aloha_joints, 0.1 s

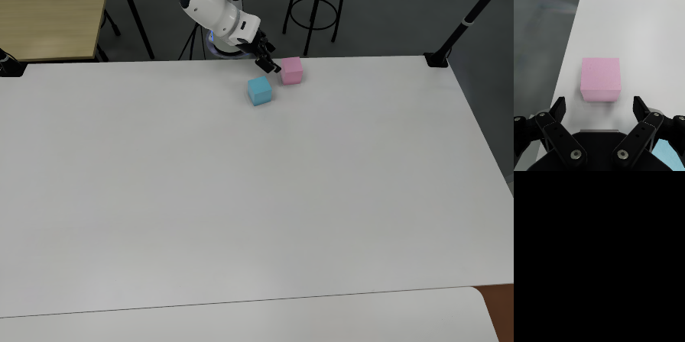R joints 29 -26 -25 -162 43 126 -123, 307 182 83, -14 69 -71, 98 19 -1, 89. Camera 1020 117 753, -42 2 -91, -3 100 3
[0.513, -0.457, -0.428, -2.828, 0.756, 2.203, -2.151, 1.00]

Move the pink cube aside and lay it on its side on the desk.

[0.526, -0.452, -0.429, -2.829, 0.774, 2.221, -2.151, 1.00]
